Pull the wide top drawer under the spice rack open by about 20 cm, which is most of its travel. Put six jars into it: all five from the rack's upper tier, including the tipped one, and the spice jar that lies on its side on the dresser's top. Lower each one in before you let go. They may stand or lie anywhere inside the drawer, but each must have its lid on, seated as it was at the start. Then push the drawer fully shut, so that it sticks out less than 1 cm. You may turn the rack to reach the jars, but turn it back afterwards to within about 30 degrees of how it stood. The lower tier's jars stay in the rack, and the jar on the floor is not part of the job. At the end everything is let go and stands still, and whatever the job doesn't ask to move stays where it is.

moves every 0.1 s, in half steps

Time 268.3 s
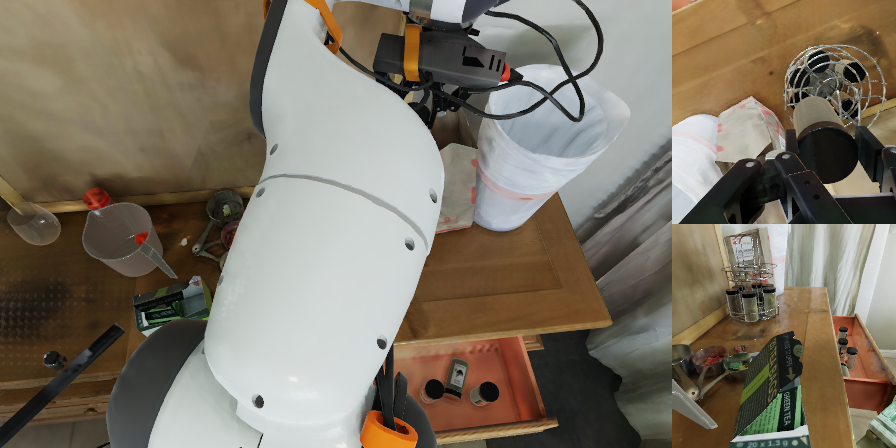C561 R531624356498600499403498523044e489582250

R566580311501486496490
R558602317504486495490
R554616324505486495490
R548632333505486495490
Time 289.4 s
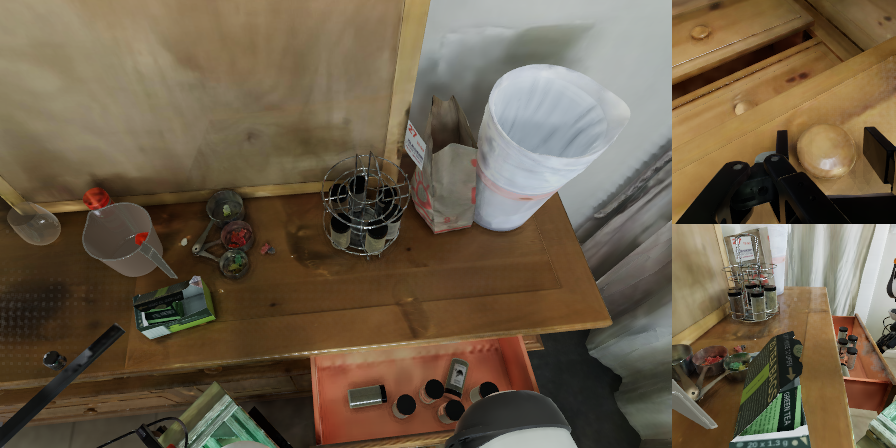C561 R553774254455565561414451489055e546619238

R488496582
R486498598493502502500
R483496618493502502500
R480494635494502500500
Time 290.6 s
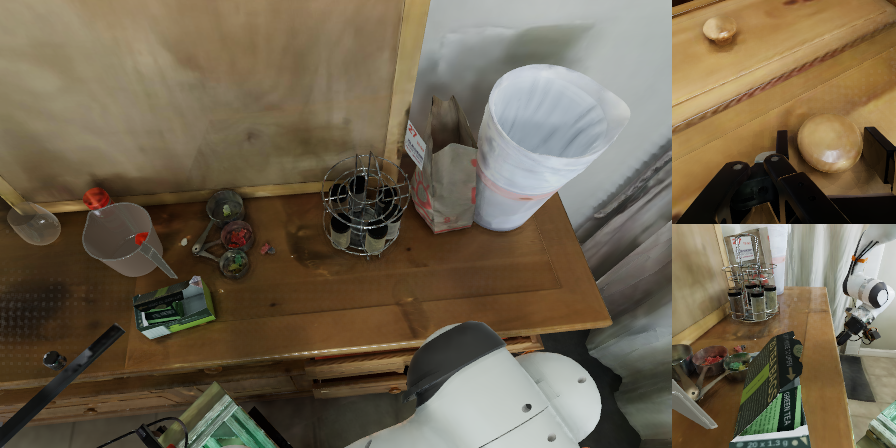C561 R548774301454565561414450489055e540618255

R491498556494502500500
R492498545494502500500
R493500540494502500500
R495500532
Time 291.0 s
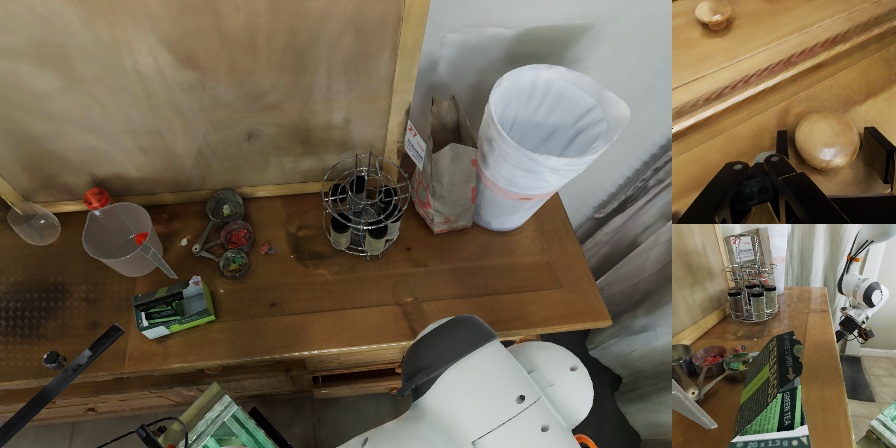C561 R547773306454565561414450489055e539618257

R495502526
R496502522
R495502517
R495504517
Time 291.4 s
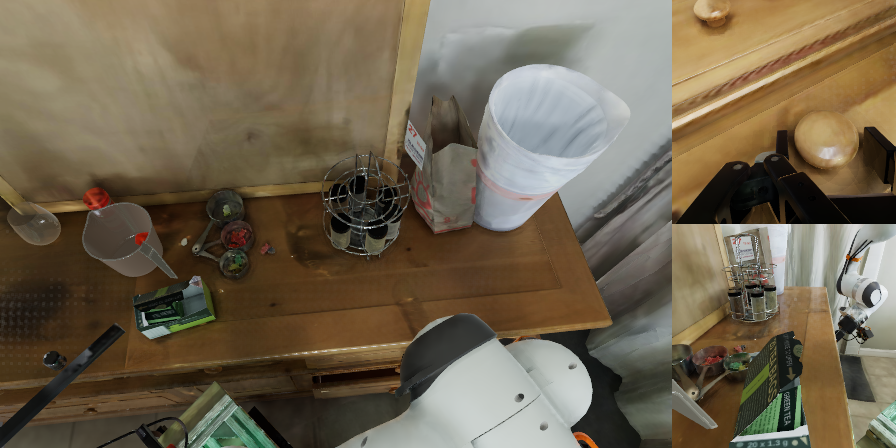C561 R547773306454565561414450489055e539618257

R495504517
R496502515
R497502512
R498500506
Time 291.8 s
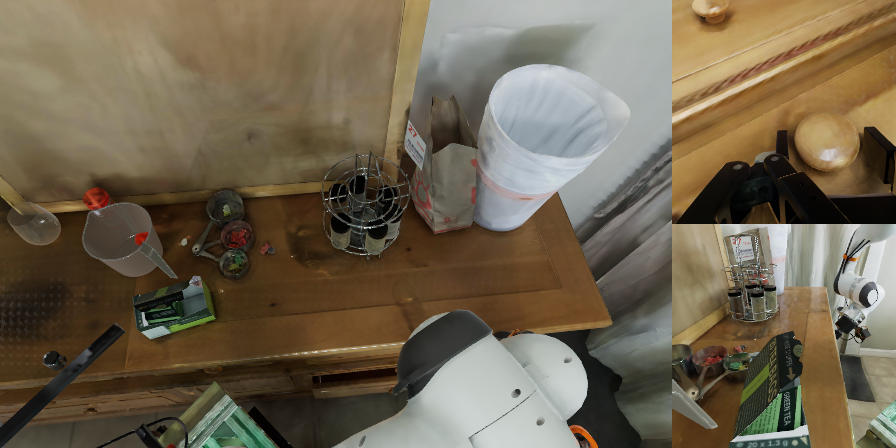C561 R547774309455566560414450490055e538618258

hold
R499498496
R499498496
R499498496
R499498496
R499498496
R499498496
R499498496
R499498496
R512480478
R525460461
R541436441502500501532
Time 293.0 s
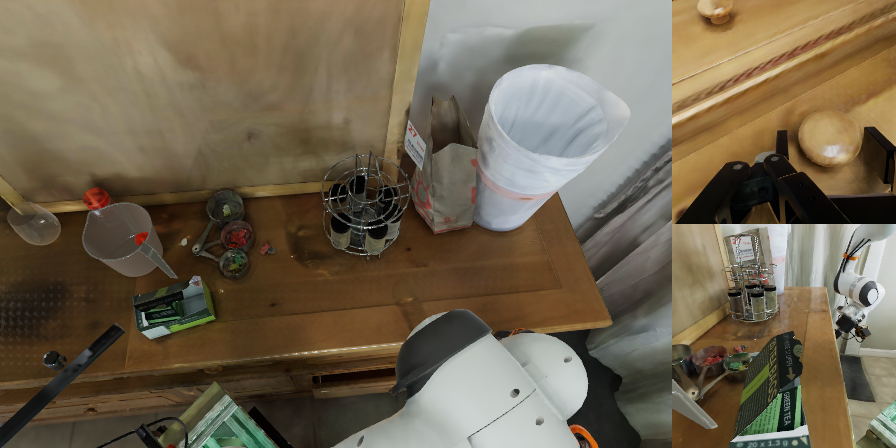C561 R549773308456567560414450492056e538617257

R548416422502498501532
R545412419501498502529
R535416425501498502519
R515442446501496502510
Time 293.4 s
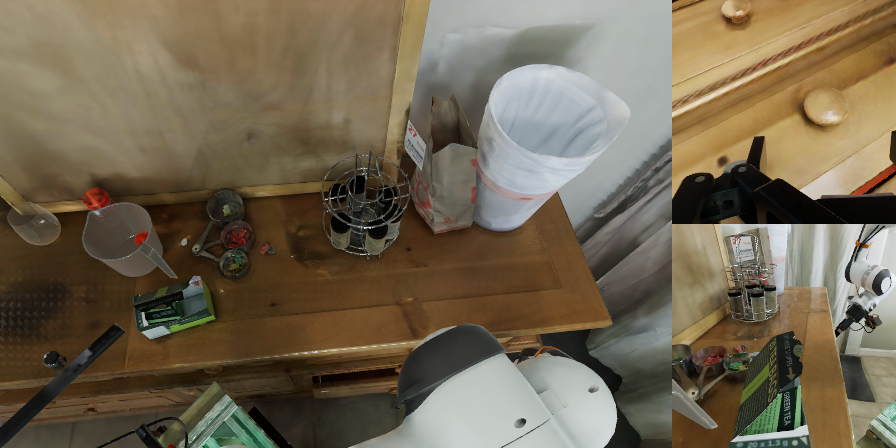C561 R557763299458567561413451493086e536610252

R497464466501494504500
R487484480499492504500
R483492485499492504500
R485496486499492504500
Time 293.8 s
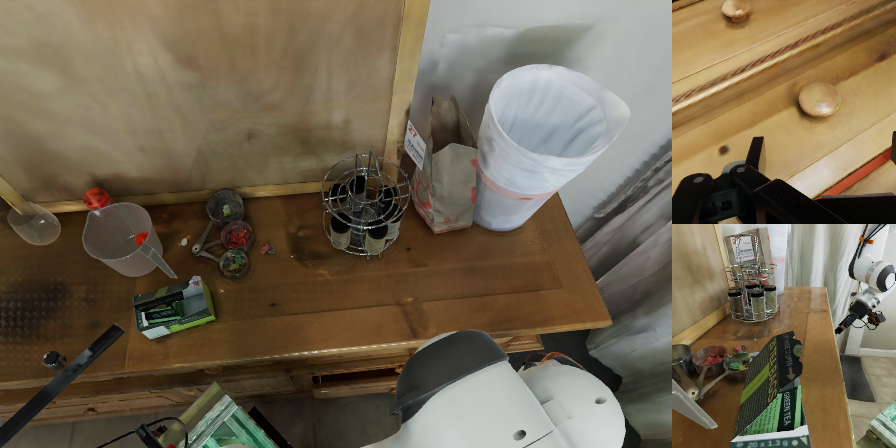C561 R558759297457567561413451493087e535608250

R487494486499494504500
R493494488
R498494491
R500496494
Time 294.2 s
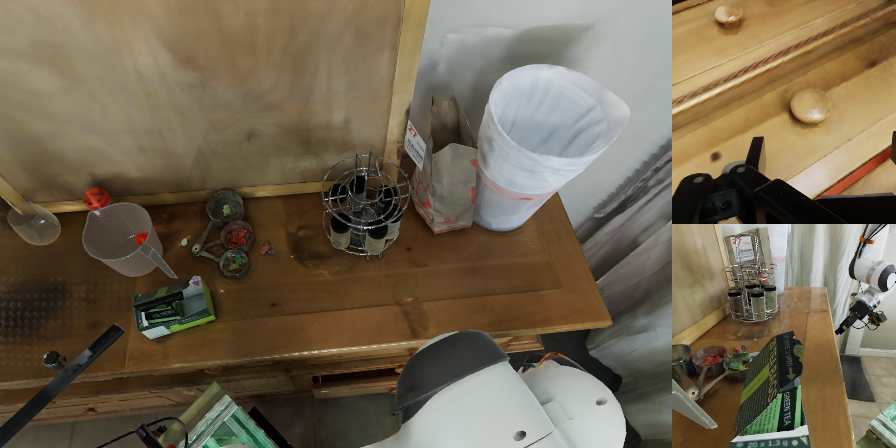C561 R557759295455566560414450491087e535607249

R501496496
hold
hold
hold
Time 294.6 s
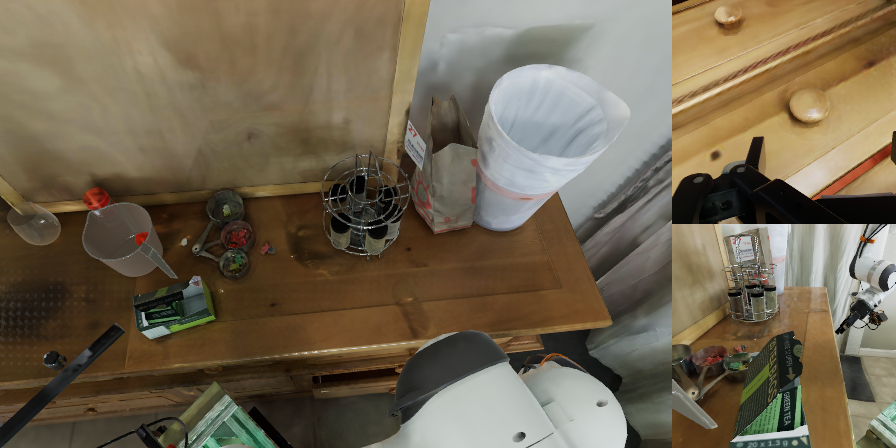C561 R557759295455566560414450491087e534607249

hold
hold
hold
hold
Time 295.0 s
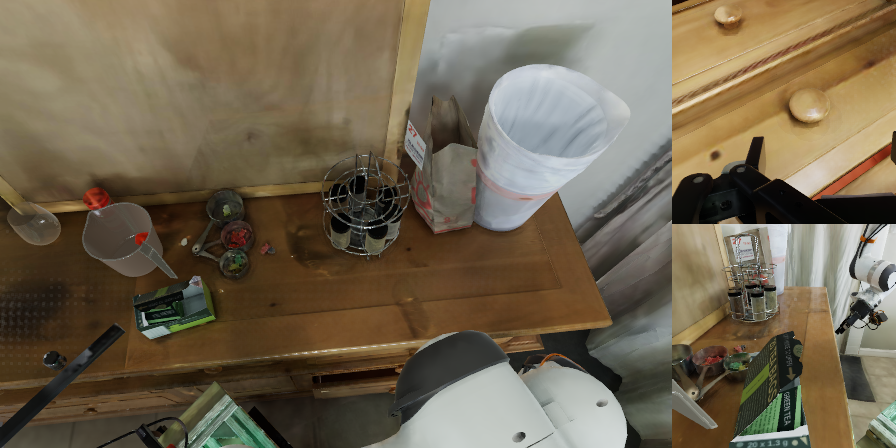C561 R557759295455566560414450491087e534607249

hold
hold
hold
hold
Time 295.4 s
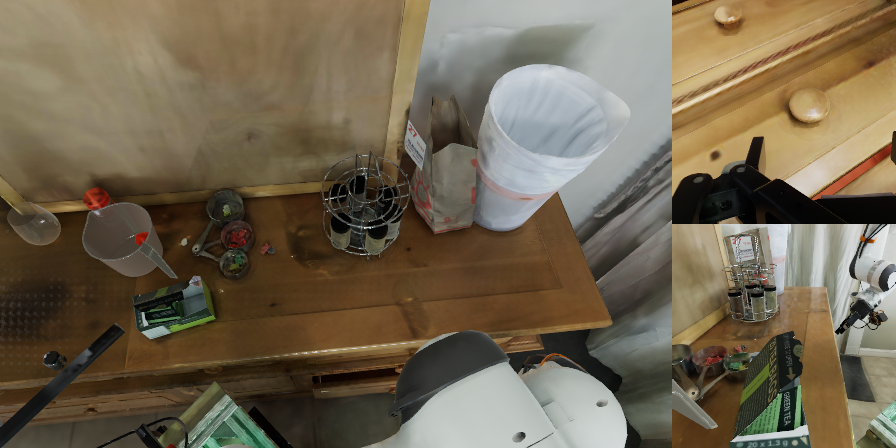C561 R557759295455566560414450491087e534607249

hold
hold
hold
hold
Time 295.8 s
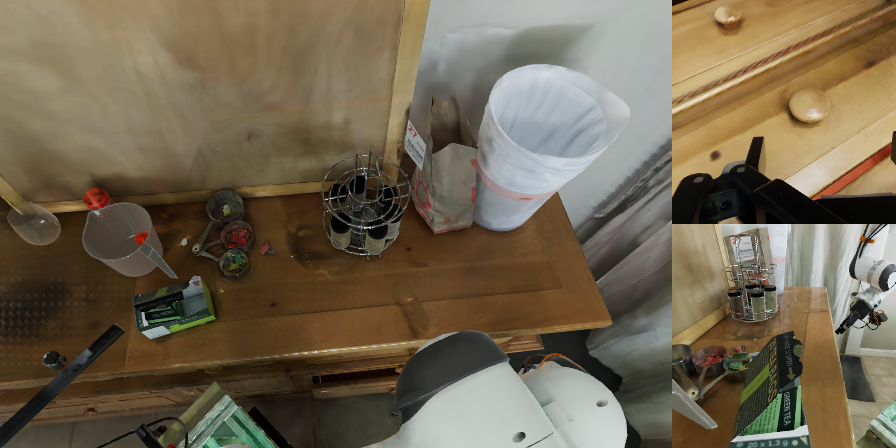C561 R557759295455566560414450491087e534607249

done
